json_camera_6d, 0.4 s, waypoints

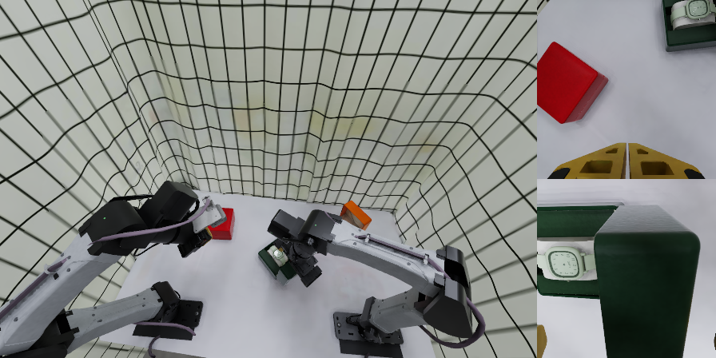R 77 254 646, -10 59 80, 60 68 -43, 93. L -169 150 577, 35 29 89, 55 70 -45, 0. Camera 793, 2 -66 -75
{"right": {"position": [0.077, 0.254, 0.646], "rotation": [0.796, -0.433, 0.423, 0.597, 0.678, -0.429], "gripper": 0.093}, "left": {"position": [-0.169, 0.150, 0.577], "rotation": [0.759, -0.646, -0.083, 0.551, 0.704, -0.447], "gripper": 0.000}}

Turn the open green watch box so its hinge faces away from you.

{"right": {"position": [0.078, 0.272, 0.661], "rotation": [0.787, -0.448, 0.424, 0.611, 0.659, -0.438], "gripper": 0.094}, "left": {"position": [-0.169, 0.151, 0.578], "rotation": [0.759, -0.646, -0.083, 0.551, 0.704, -0.447], "gripper": 0.000}}
